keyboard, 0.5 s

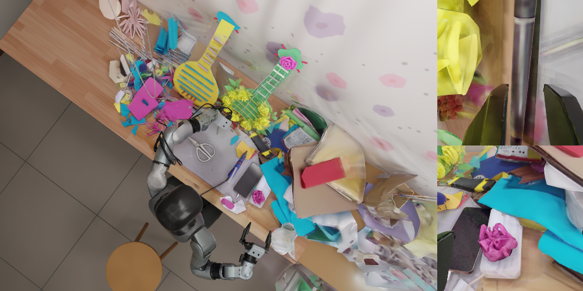R 165 1189 -249, 38 26 89, 91 6 -41, 82. L -10 1348 262, 19 95 25, -60 31 -73, 21. Camera 1373, 0 100 8, 100 0 0

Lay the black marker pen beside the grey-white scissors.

L> f6 w4 e1 x1
